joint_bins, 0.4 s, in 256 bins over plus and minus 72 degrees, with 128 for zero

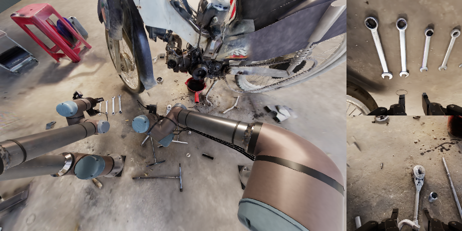R joints 150 -56 87 -135 -118 -118, 354 161 122, 50 -5 -87, -8 -100 1, 40. L joints 88 -91 147 -188 -75 -15, 465 661 155, 66 24 -71, -34 94 0, 29. Camera 72 -2 782, 41 8 -91, 8 -100 -6

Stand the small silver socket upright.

done
